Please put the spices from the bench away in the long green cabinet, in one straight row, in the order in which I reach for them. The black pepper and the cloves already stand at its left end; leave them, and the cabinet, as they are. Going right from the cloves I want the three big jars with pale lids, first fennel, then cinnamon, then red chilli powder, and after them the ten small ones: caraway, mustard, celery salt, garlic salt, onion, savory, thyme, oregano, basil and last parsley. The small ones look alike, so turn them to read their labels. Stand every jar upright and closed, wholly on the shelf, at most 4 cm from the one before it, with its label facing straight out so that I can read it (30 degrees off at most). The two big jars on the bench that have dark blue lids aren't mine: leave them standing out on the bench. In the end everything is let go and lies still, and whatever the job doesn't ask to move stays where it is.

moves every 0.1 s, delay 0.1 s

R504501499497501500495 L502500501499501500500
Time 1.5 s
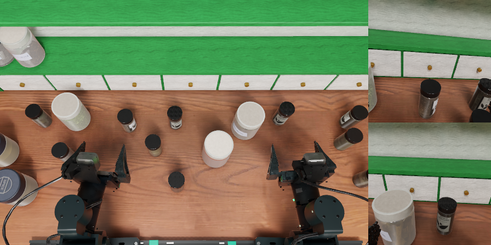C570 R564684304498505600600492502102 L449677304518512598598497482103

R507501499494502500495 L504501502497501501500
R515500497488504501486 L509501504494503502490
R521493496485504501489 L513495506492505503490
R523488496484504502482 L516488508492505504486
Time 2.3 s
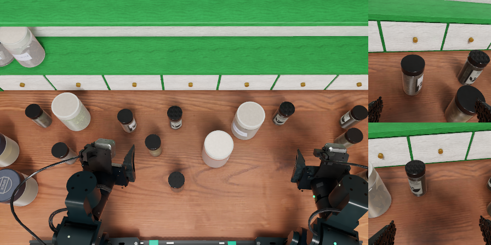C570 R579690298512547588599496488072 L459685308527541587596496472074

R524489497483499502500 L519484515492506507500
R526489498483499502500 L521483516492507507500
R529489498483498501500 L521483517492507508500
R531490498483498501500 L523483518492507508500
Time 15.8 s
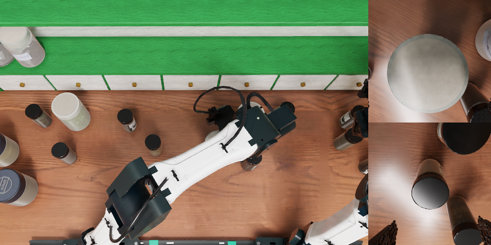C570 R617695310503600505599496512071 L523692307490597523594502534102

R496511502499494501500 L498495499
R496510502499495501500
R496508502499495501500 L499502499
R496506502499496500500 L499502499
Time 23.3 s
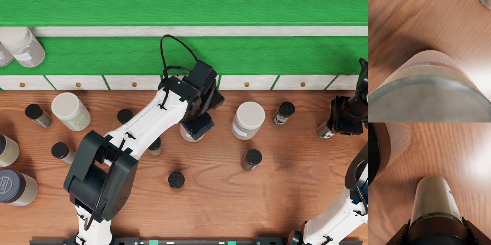C570 R601711324503600495488495401053 L508706328518598511552500414087

R497498497501501500518 L504501497499501498515
R497498497 L504500498
R498497498 L503500498
R499495500 L503499499
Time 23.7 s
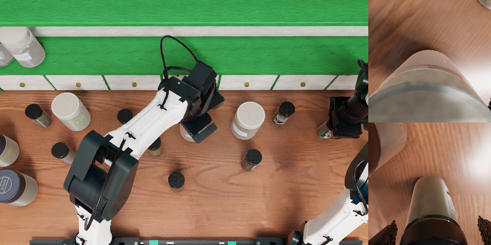C570 R600712323503600494487494401071 L508706328519598510551498414102

R499495501 L502499499
R499496501
R499490501 L499493499
R500482500 L497486498
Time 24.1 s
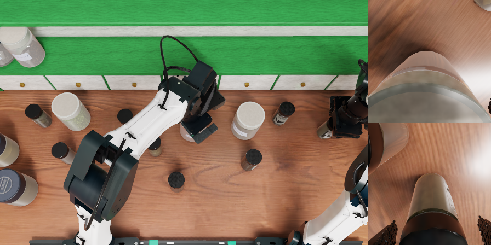C570 R600711324503600496487496401071 L509706327520598509551498414102

R501467500500496498500 L494468495500499500500
R503453505502492494500 L492450494502497498500
R505457506504486489500 L498441500508491494500
R506468503504481485500 L503438505513484490500
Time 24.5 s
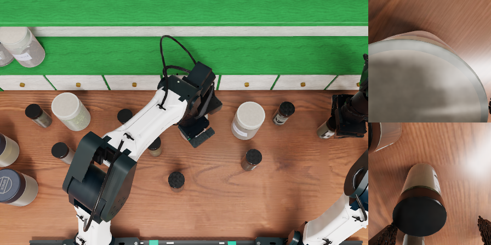C570 R598701322505600495491496400071 L506702323517598504552495415102

R507482496502478484500 L504449502513479490500
R507491490499477483500 L504463499512476491500
R507498485498476483500 L502476493510475493500
R507499485498476483500 L503482490509475494500
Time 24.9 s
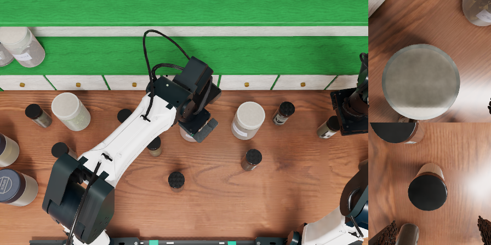C570 R598696321519598504512501401071 L507691324525595520567498426102

R507499484499476483500 L503482490510474494500
R507499485500476483500 L502481492511473494500
R506501484500476483500 L502481493512473495500
R505502484500476483500 L501482494513473495500
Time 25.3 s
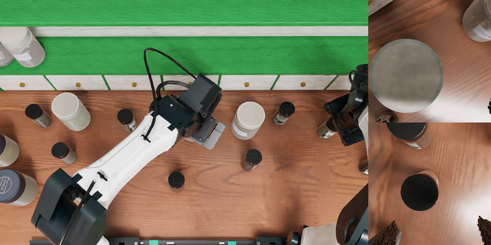C570 R599697316532593516535504406071 L510689321524592532581499441102

R505503484501476484500 L500483494514472495500
R504504485501476484500 L499483495514472495500
R504505485501477485500 L498482496516472496500
R504507484502477485500 L498482497517472496500
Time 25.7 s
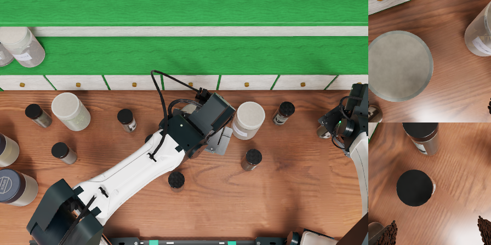C570 R599697313540586532556505417071 L512689319518587546591502459102

R504508484503478485500 L497482497518473496500
R503509484503478486500 L497481497519473496500
R503511485504478488500 L496481498520473496500
R502512486505478489500 L497483498521473497500
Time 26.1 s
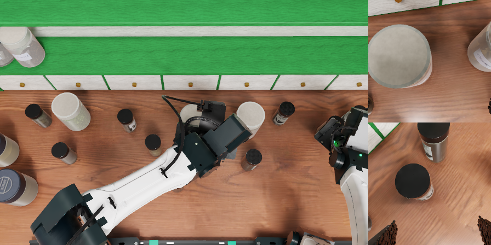C570 R600699309544574551573504431071 L514687316509579560598505479102

R499513487506477490500 L496487498521474499500
R497514488507477491500 L496491498521475501500
R495514489508476492500 L498488500523476500500
R493515490508476492500 L501481502525476499500
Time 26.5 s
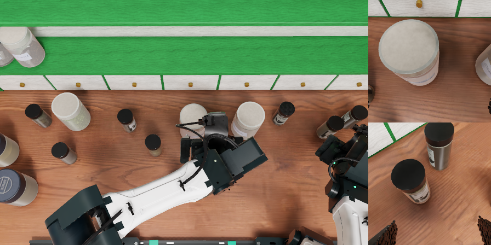C570 R602702305542561567584502446071 L513689313492570571599512499102

R491515493509475493500 L504478503527477498500
R490515495510475494500 L506478504529479497500
R489516499510476496500 L506483506529480497500
R488519502509476498500 L505486509529482497500
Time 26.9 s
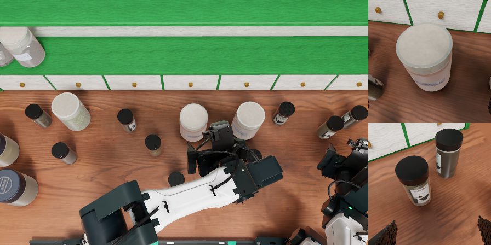C570 R603704304533545583593500463071 L512690311473556578596519520102

R487517502504482501500 L507485510525487494500
R488515503500487503500 L508485511521493492500
R492509505500492502500 L508483510516497492500
R498509506500495501500 L506485510513499494500
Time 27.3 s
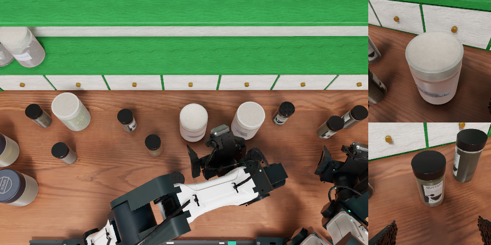C570 R601707305521541589597501477071 L511690313464544582593515533102

R499510506499497501500 L505489510510499496500
R500511506499497501500 L501492510509499499500
R500509507 L500494509508499500500
R499508505498498502500 L499494508507499501500
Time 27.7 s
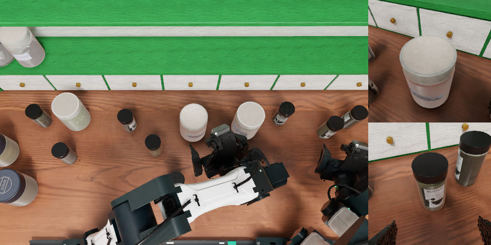C570 R601709307520540590598501478071 L513690314466543584594509533102

R499505503 L498493507506499502500
R501503503 L498492506506500501500
R501503503 L499491506506500501500
R501503502 L497490505506500502500
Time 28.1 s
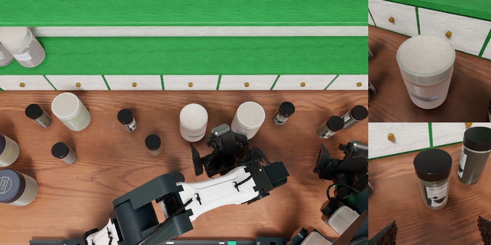C570 R601710307519541589598501479071 L513691314466543584594508534102

R502503502 L497490505506500502500
R502501503 L498491504505500502500
R502499503 L498493502504500501500
R503496504 L499496501
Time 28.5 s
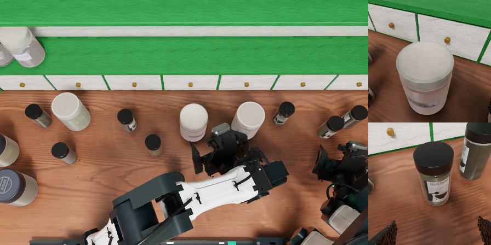C570 R601712307518543589598503479071 L513689316466538586594508534102

R502496503 L499498500
R501498502
hold
hold
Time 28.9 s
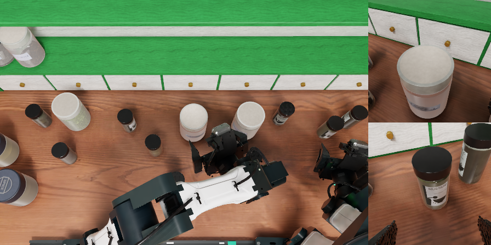C570 R601711308518542589598502479071 L513689316465537586594509534102

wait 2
R501500501500499500500 L499502501
R501501503500498500500 L498505502500501500500
R503502507500495500500 L495511504500504500500
R505504510500493500500 L493514506501506502500
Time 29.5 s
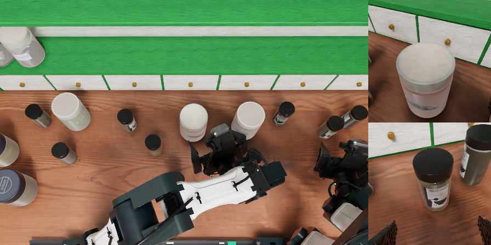C570 R601711309516542589598502482071 L513692316467537587594504534102

R506505514501491499500 L489513506500507506500
R506505516501490499500 L488511507500508508500
R506507516500491500500 L489510508499508509500
R506507516500491500500 L489510509499508511500
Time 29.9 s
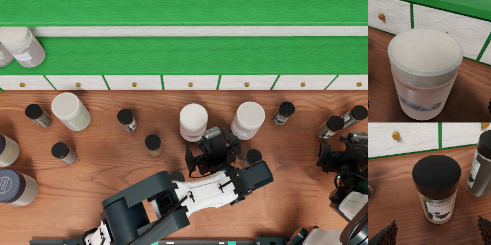C570 R603713316506541591600502492071 L510699319474535590596500528102

R503509516500494500500 L489510512498507511500
R501509517500496500500 L489511513498507511500
R499509514 L490509516497506510500
R498509512 L493508515496505510500
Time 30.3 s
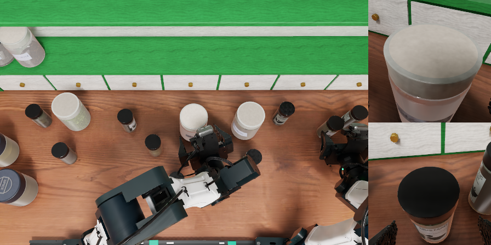C570 R605715322501540592600501498071 L506703323476531592597501525102

R500508509 L496507514495505509500
R501508507498503501500 L499509511495505507500
R502507505498503501500 L500511509495504506500
R503506503498503501500 L500512508495504506500
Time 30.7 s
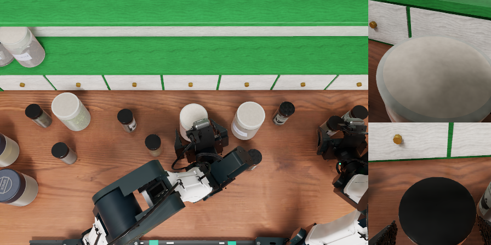C570 R604716325499540592600500501071 L504703328476531592597504524102

R503506503498504502500 L501513508495504505500
R503506503499504501500 L500515507495504505500
R502506503498503502500 L500516507495503505500
R503507501498503502500 L501515505495503504500
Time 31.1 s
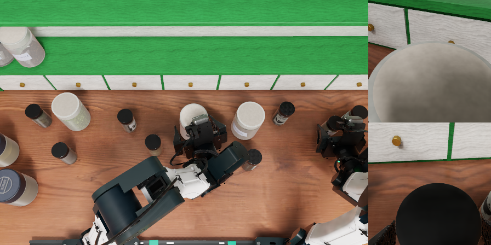C570 R604717327500539592600500500071 L503703331476531592597505524102

R503505500498503502500 L503513503496503504500
R502506498498503502500 L505510502497503502500
R502505499498503501500 L505510501497503503500
R502505499498503501500 L504509501497503502500
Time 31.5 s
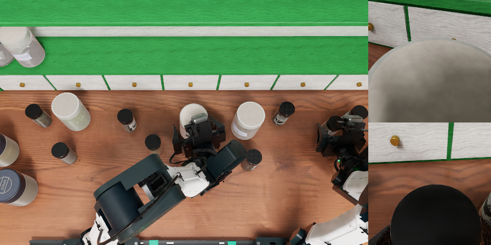C570 R604717327500539592600501500071 L503704331476531592597506524102

R502504498498503501500 L504509501497503502500
R502503498498503501500 L504507500497503502500
R501503499 L502505500498502501500
R500502499 L502502501
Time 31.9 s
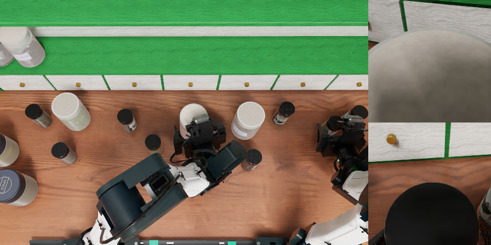C570 R605718327502540591600501498071 L504707331477533592597509521102

R499502499
R499501498
R499501498
R499501499
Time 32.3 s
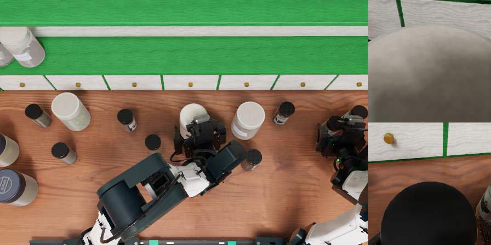C570 R605718327502541591600501497071 L504707331478534592598509520102

hold
hold
L500499500500500500465
L500499500500500500465
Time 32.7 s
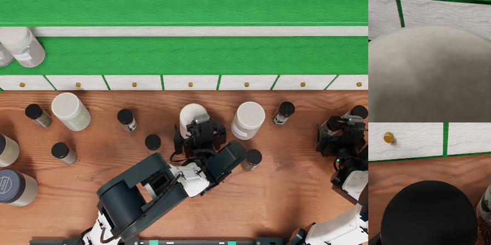C570 R605718327502541591600501497071 L504707331478534592598509520084

L500499500500500500483
L500499500500499500489
L500499500500500500489
L500499500500500500489
L501489501
L503479502
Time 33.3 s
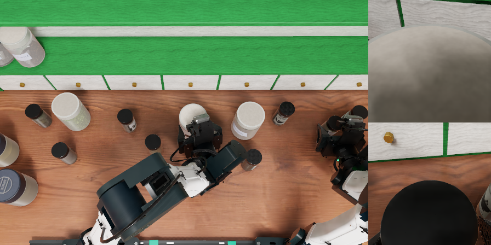C570 R605718327502541591600501497071 L504707331478534591598509520080

L494461506
L486446511502502497490
L476433520504503495490
L466432523504504497490
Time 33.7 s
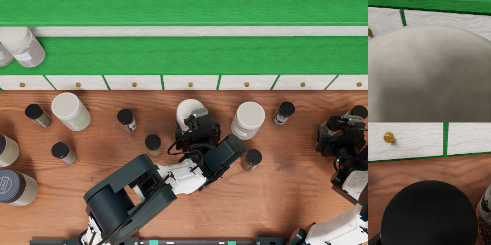C570 R605718327502541591600501497071 L500697335478536591598509520080

L461441524502505500490
L461448524501507502490
L464448525501510502490
L467446526501511501490
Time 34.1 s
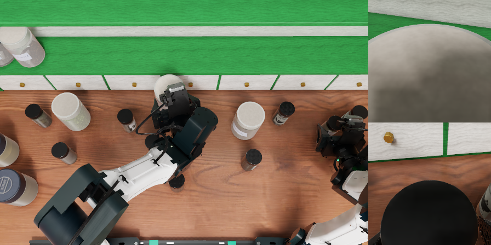C570 R605718327502541591600501497071 L485681344479535591598508519080

L474452523501511501490
L482457520502511500490
L490459522504511498490
L490457523505511497490
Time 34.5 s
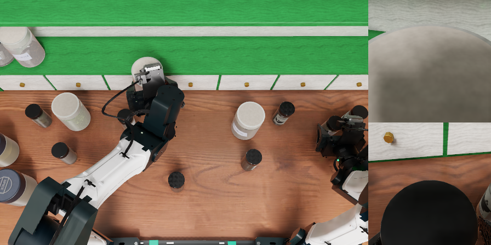C570 R605718327502541591600501497071 L474675351484539590599511513080

L489459526506510497490
L489461527507510497490
L494468530507509497490
L498476533507508498490
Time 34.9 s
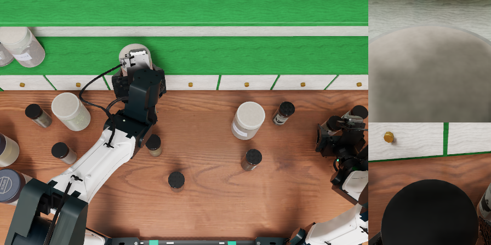C570 R605718327502541591600502497071 L466671359488540591599510508080

L503486536506507498490
L505495535505506499490
L505494536505505499490
L505491537505504498490
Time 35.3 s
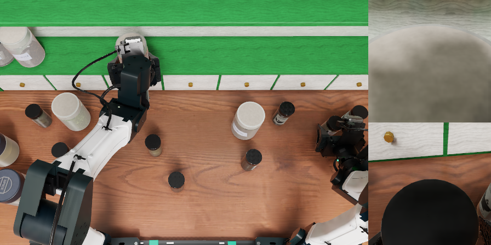C570 R605718327502541591600502497071 L465675369491540591599509505080

L504487537506503498504
L503485537507503498500
L503492528506503499490
L504498520505503499490
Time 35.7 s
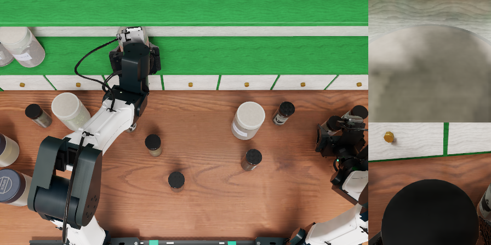C570 R605718327502541591600502497071 L465677379492538592600508505080

L505500510504503499490
L504502505503503499490
L504502502501502500524
L503502501501502500524
